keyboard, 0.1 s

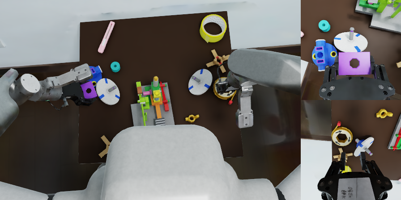R 238 1098 357, 1 100 9, -98 2 -18, 29. L -203 1163 372, 57 79 24, 39 1 -92, 56. Camera 1291, 0 96 28, 100 0 0

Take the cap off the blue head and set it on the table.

L> d1 f7 s5 e1 x14
